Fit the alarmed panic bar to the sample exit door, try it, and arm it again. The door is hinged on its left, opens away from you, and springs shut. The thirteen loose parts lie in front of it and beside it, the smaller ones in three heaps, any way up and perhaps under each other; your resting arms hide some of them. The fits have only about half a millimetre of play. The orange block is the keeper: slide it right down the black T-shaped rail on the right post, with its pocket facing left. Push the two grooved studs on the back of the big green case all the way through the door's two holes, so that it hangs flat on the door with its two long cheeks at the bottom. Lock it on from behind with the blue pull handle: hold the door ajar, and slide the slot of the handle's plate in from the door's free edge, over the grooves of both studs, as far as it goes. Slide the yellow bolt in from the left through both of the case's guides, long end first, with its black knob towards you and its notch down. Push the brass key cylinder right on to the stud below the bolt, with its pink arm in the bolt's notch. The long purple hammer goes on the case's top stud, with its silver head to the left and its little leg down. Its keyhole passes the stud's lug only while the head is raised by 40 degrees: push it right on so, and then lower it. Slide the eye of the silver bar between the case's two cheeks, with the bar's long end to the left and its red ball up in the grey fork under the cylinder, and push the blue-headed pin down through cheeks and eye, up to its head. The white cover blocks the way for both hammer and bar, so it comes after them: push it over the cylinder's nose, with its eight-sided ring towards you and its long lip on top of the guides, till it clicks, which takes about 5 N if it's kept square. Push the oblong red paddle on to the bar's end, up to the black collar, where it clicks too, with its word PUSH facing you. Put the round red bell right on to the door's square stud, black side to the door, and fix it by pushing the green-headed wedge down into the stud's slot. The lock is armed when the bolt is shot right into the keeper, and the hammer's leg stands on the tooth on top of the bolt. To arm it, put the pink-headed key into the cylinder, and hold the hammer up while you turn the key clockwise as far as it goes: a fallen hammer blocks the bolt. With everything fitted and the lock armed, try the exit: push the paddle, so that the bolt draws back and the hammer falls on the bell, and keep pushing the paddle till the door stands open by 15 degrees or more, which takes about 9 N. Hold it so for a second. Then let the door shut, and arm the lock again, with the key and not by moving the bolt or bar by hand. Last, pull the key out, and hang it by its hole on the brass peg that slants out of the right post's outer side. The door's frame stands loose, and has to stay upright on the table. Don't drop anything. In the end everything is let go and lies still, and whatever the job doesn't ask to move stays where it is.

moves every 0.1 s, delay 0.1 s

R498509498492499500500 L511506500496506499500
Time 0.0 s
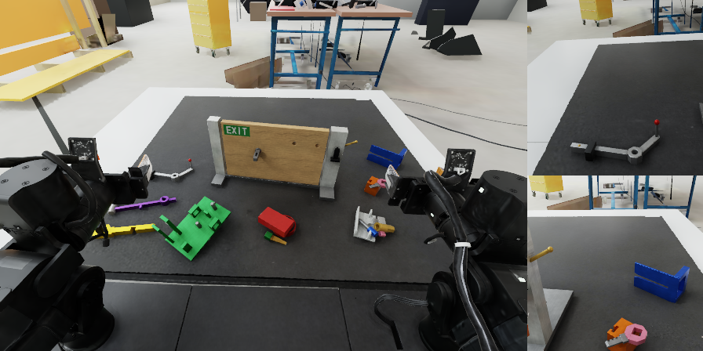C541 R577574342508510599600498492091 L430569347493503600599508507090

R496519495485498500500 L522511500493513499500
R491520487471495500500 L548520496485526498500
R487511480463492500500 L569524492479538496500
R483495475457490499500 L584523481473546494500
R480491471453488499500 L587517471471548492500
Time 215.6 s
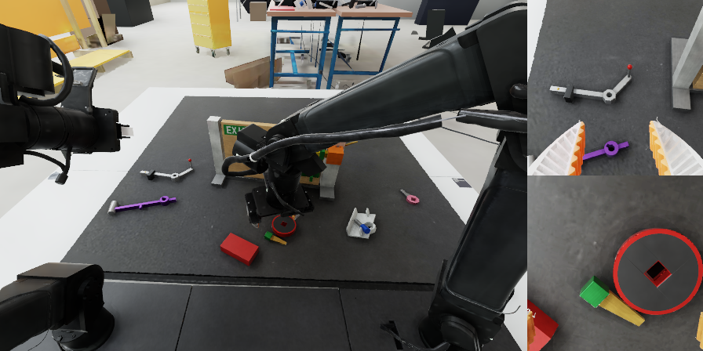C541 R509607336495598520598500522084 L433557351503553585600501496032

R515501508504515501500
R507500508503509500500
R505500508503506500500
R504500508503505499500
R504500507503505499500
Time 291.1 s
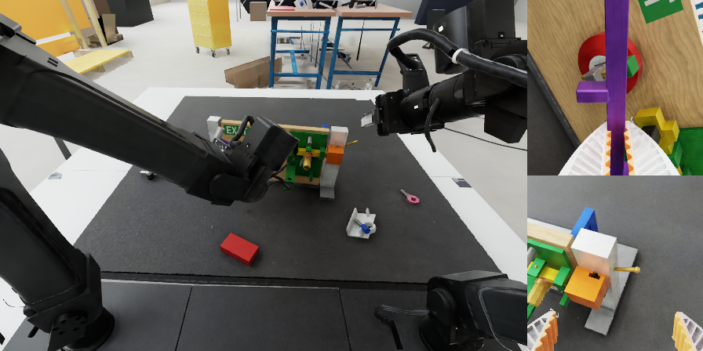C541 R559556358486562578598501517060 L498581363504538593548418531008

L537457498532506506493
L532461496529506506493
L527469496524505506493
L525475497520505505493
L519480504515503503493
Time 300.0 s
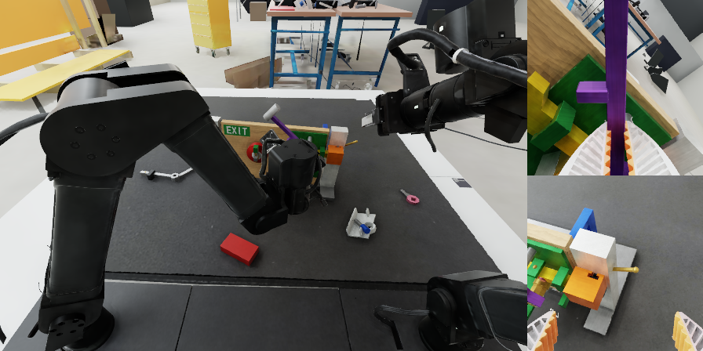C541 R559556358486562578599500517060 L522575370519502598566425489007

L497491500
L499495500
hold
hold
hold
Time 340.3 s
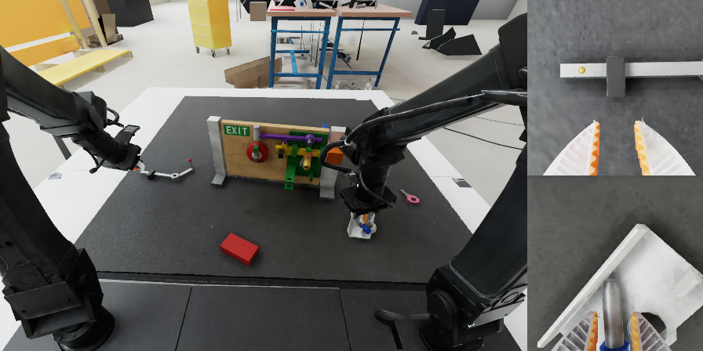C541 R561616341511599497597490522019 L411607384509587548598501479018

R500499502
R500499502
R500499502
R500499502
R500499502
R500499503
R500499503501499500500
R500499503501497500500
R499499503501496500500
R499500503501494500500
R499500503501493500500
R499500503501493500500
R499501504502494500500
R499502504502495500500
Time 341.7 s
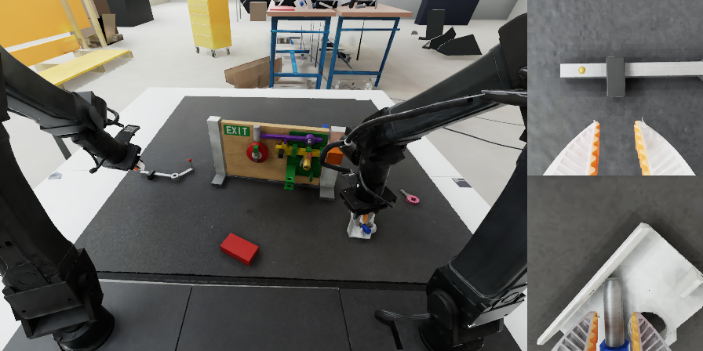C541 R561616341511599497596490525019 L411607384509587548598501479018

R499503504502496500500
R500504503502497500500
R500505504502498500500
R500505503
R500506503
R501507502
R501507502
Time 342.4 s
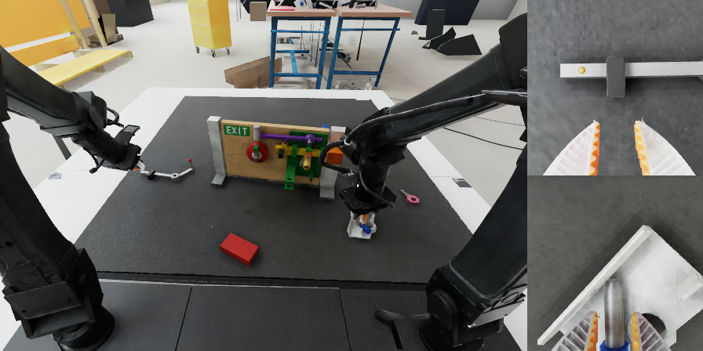C541 R561615341510599498596491526019 L411607384509587548598501479018

R501507501
R501507500
R501507500
R501507499
R501506499
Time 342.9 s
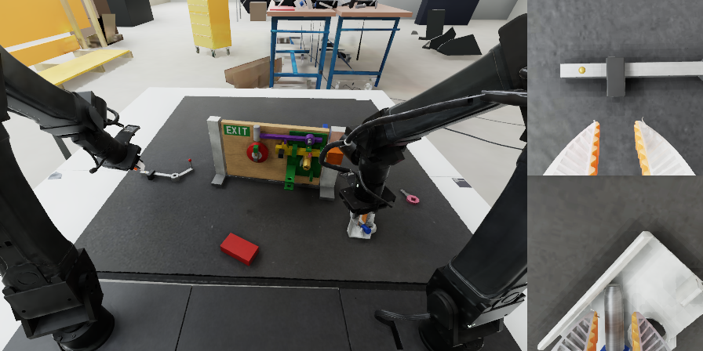C541 R561616342510599499596490526019 L411607384509587548598501479018

R501504500
R501502501
hold
R501502499
R501502498
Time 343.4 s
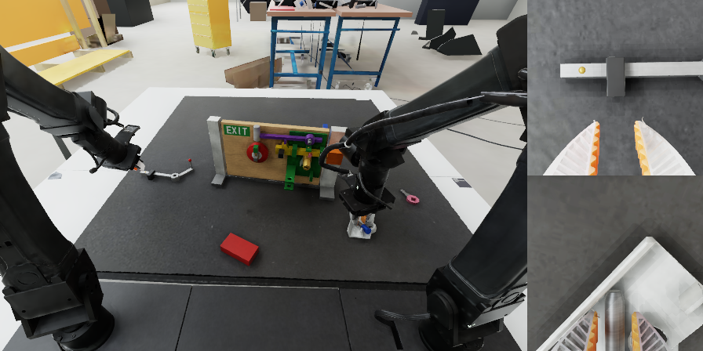C541 R561617342510600500596490527019 L411607384509587548598501479018

R502501498
R501501498
R501501499
R501501499
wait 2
R501501499498500500494
R501501499499500500494
hold
R499500500499499500500
hold
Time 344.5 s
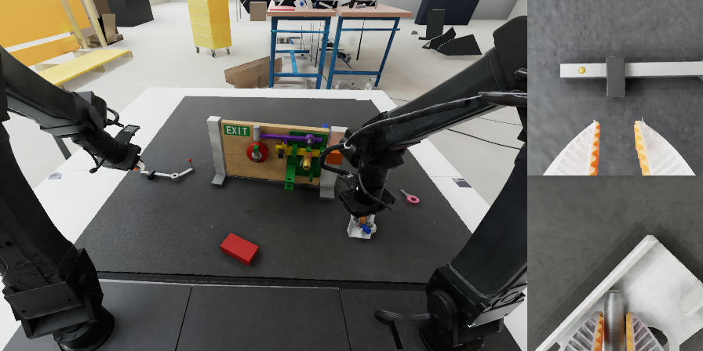C541 R561617342510599499596490528013 L411607384509587548598502479018

R499501500
hold
hold
R499501500
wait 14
R499501500500499500487
R499501500500499500487
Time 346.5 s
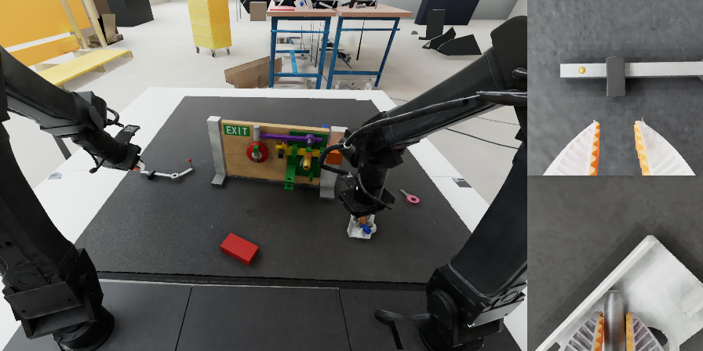C541 R561617342511599499595490528011 L411607384509587548598502479018

R498502500499499500492
R498502500499500501492
R498501500500500501492
R498501500
R498501500
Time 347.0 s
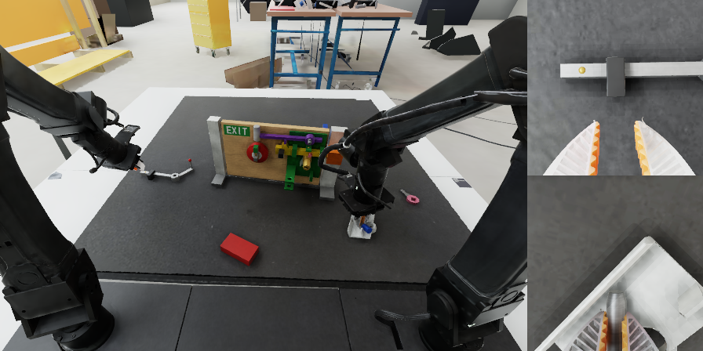C541 R561617342511599498595490529009 L411607384509587548598502479018

R498501500
R498501500
R498501500
R498501500
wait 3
R500499497499500500492
R500497495498500500492
R500491493497500499492
R501486491496500499492
R503477492496500500492
R505469493497500500492
R509462504505502502492
R512457517513504504492
R525456524521509506492
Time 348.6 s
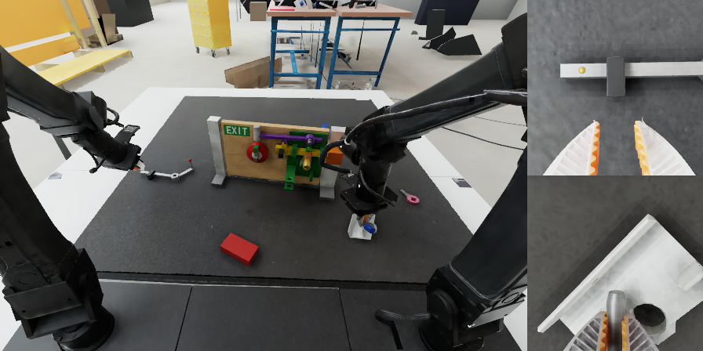C541 R562613340511599497595491529009 L411607384509587548598502479018

R535458526526513507492
R536465526525514506492
R532474525521513505492
R526483535516511504492
R525488545515511504492
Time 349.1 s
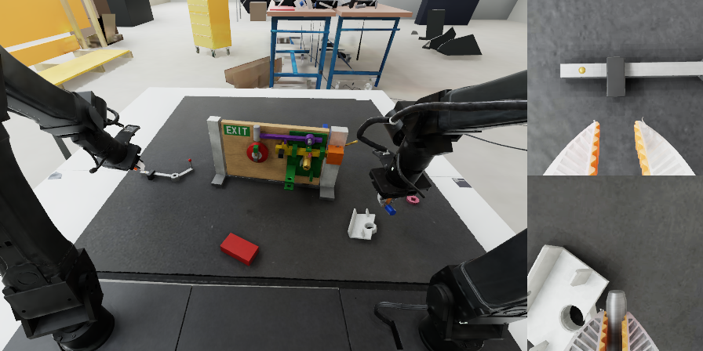C541 R575604348505598520600494507009 L411607384509587548598502479018

R523494548513509503492
R521495551514508502492
R515500544514505500492
R511505536513504499492
R508512526511502499492
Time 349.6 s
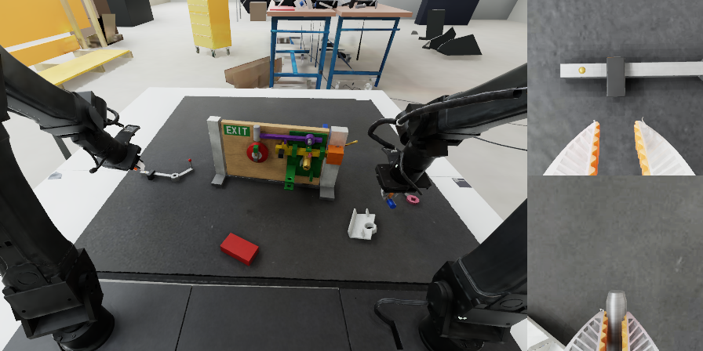C541 R580609357504597524600496499009 L411607384509587548598502479018

R506519516507502500492
R505519507504502500492
R505514507503502500492
R505507508504502500492
R506503508504502500492
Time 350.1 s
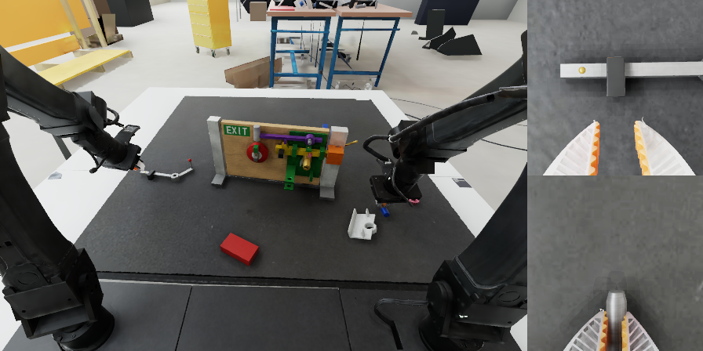C541 R580619358504597525600496499009 L411607384509587548598502479018

R505501506503502500492
R505499505503502500492
R505499505503502500492
R505499505503502500492
R505499505503502500492
R505499505503502500492
R505499505503502500492
R505499505503502500492
R505499505503502500492
R505499505503502500492
R505499505503502500492
R505499505503502500492
R505499505503502500492
R505499505503502500492
R505499505503502500492
R503499503501501500518
R500499501500500500518
R500499501500500500514
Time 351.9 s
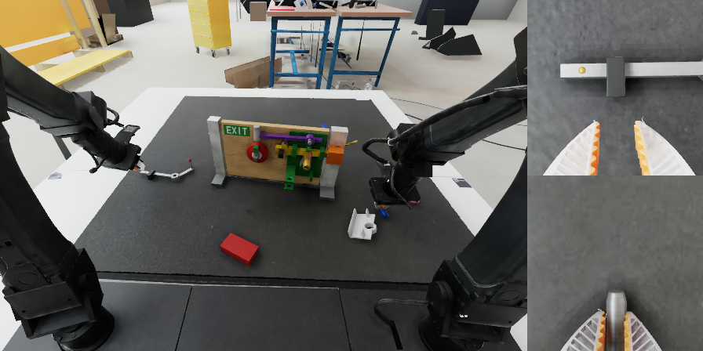C541 R581621358504597525600496499018 L411607384509587548598502479018

hold
hold
hold
hold
hold
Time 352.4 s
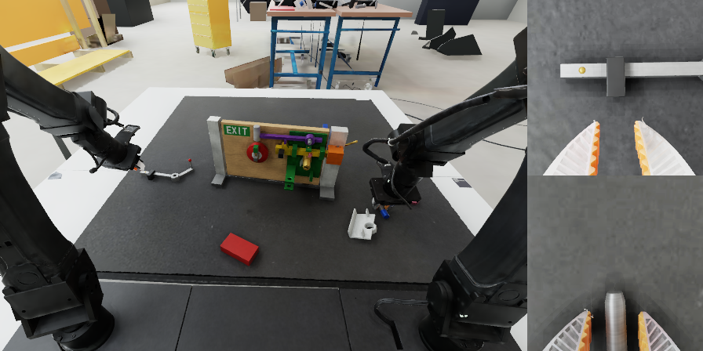C541 R581621358504597525600496499025 L411607384509587548598502479018

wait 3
R500498501
R500498502
R500498502
R500498502
R500498502
R497495493497500501500 L500500500500500500517
R494493485494499503500 L500500500500500500517
R493482473491499507500 L500500500500500500510
R493470464489498511500
R499460467492500514500
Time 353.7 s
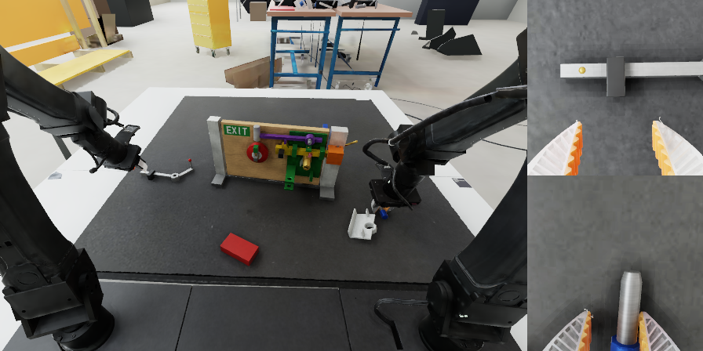C541 R578619352497599517600503500025 L411607384509587548598502479035

R505456474495501515500
R509467486499502510500
R509478495502501504500
R504487498
R503489500
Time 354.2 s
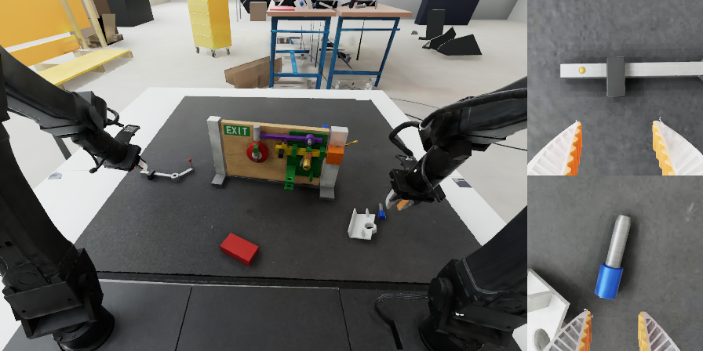C541 R581609348486598516599515496025 L411607384509587548598502479035

R503489500
R504489501
R504490501
R504490501
R504491501
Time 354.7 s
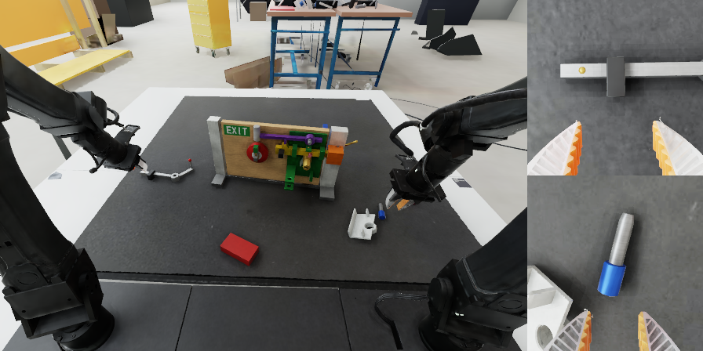C541 R581608348486598517599515496025 L411607384509587548598502479035

R503494501
R502498500
hold
hold
hold
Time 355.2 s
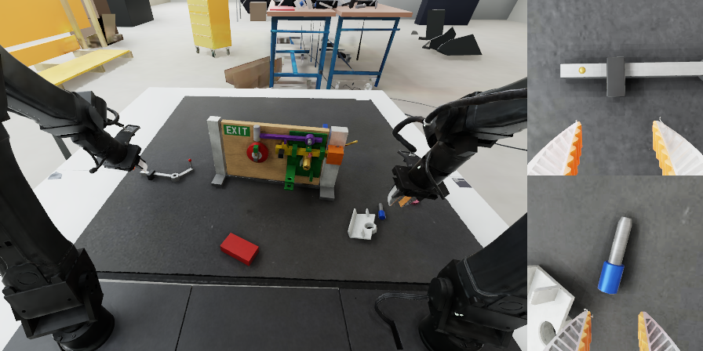C541 R582606348486597518599515497025 L411607384509587548598502479035

hold
L500502504
L500504507502500500500
L501510510
L501516513
L501522512
L503526511
L503524511
L503523512
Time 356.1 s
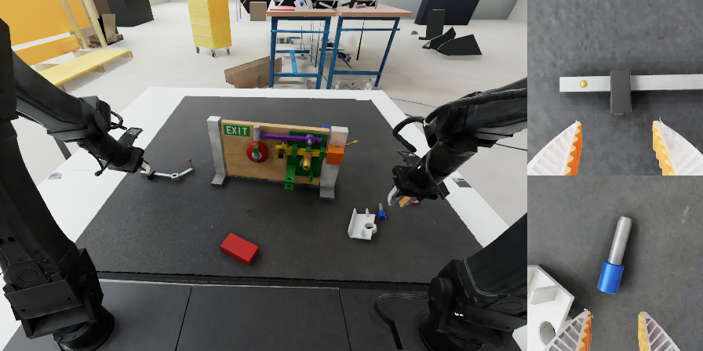C541 R582606348486597518599515497025 L411611388509586550598502479035

L503522510
L502521509499499499500
L502518507
L502516505498499499500
L501511505
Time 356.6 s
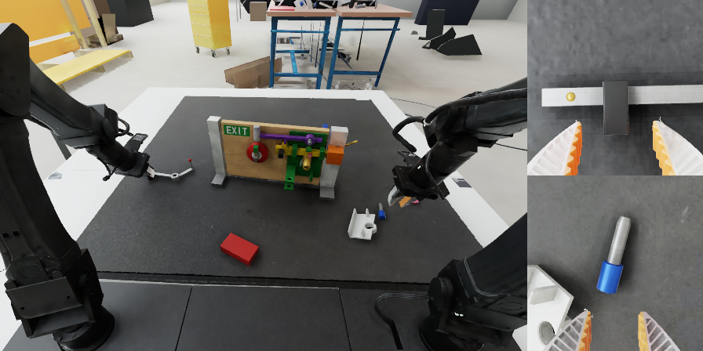C541 R582606348486597518599514497025 L412616389510587549598501479035

L501509505
L501507505
L501508504
L501508504
L500508504
L500507504
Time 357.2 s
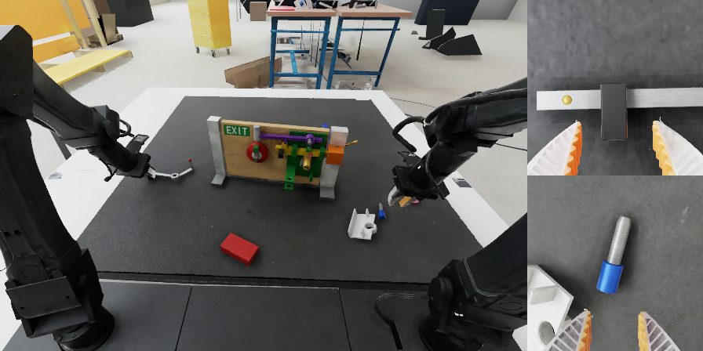C541 R582606348486597518599514497025 L412618390510587548598501479035

L500503503
L500500502
hold
hold
hold
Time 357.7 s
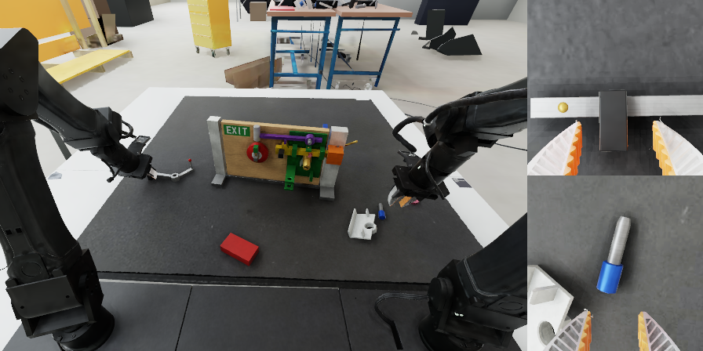C541 R582606348486597518599514497025 L412619390510587548598500479035

hold
L500500500500500500464
L500500500500500500464
L500500500500500500485
L500500500500500500488
L500500500500500500488
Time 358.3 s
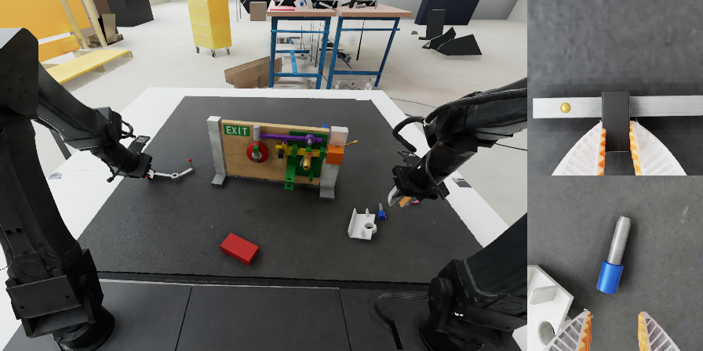C541 R582606348486597518599514497025 L412619390510587548598501480012

L500500500500500500488
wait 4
R500500500500500500514 L501499496498500500490
R500500500500500500514 L502497492496500499490
R500500500500500500507 L503488490495500499490
L503478488494500498490
L508469487495501498490
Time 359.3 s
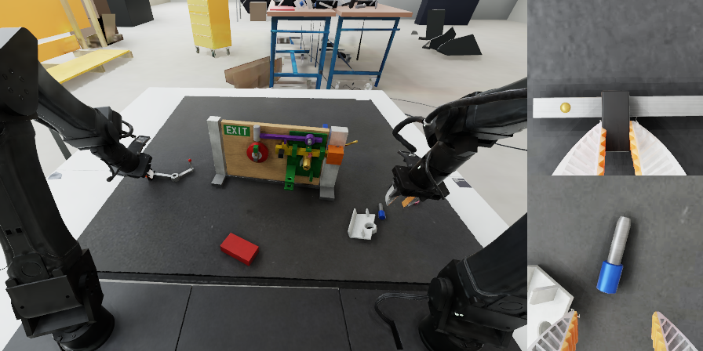C541 R582606348486597518599514497039 L412619389510588546598500480012

L513460487497501499490
L529459479498504498490
L543463470497507497490
L555471454494510496490
L561481439490511495490
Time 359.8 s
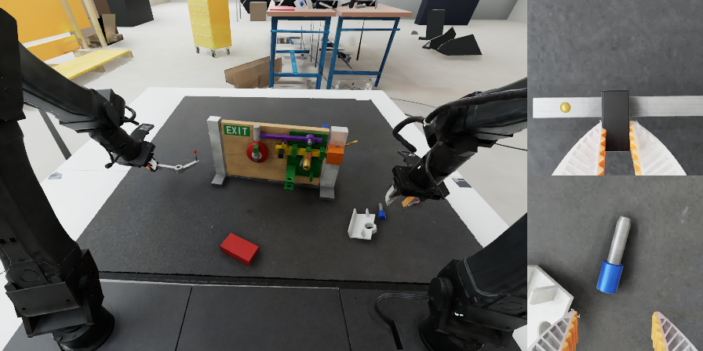C541 R582606348486597518599514497039 L421607386513588545597499474012

L560488427487512495490
L556490423487512496490
L549492420488512496490
L544494417488513497490
L535498420488511498490
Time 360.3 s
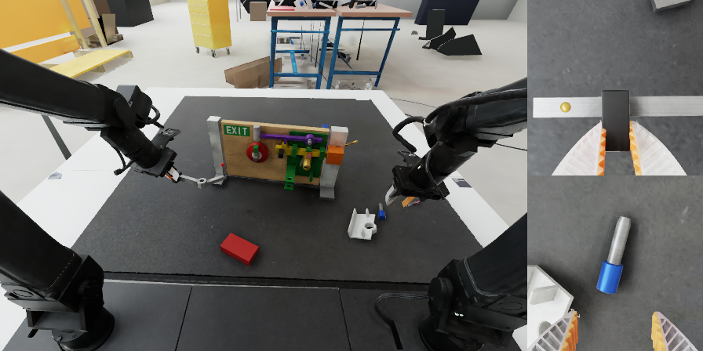C541 R582606348486597518599514497039 L445600364523591534590494456012

L529501424489511498490
L518504440491504500490
L510505455493498501490
L513505481497485504490
L517505500501474507490
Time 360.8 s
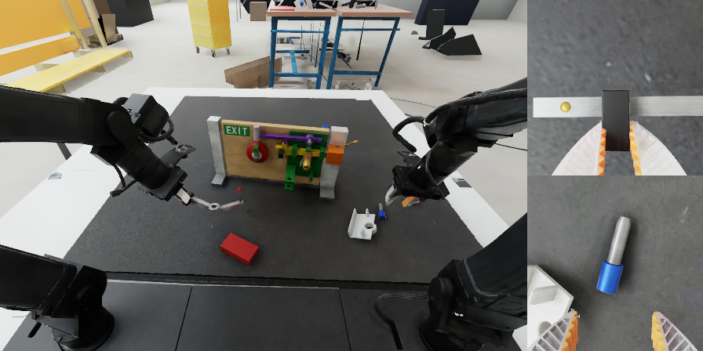C541 R582606348486597518599514497039 L457599344527593526584491447012

L536504510506467507490
L550502520511463506490
L561496519516466501490
L565491517520469497490
L554490508518476495490
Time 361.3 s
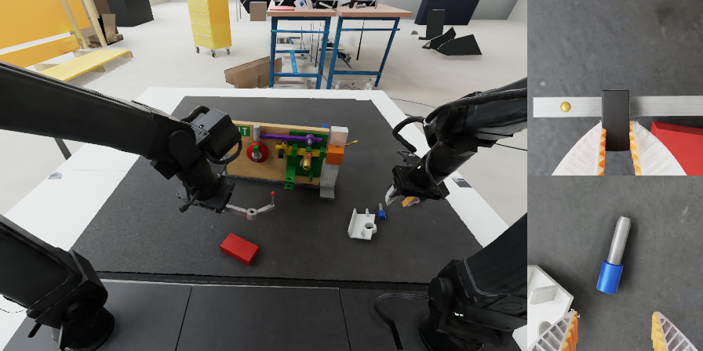C541 R582606348486597518599514497039 L478603343510593534595502468012

L544492502515482495490
L526494501510489496490
L514495501507494498490
L504495504505496499490
L501494506504496500490
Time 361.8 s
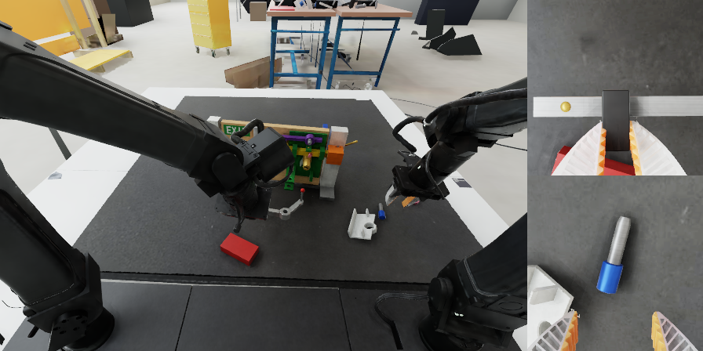C541 R582606348486597518599514497039 L494603340508589544598501479012

L500493507504497500490
L500494506504498500490
L498495505504498500490
L498495505504498500490
L498495504503498500490
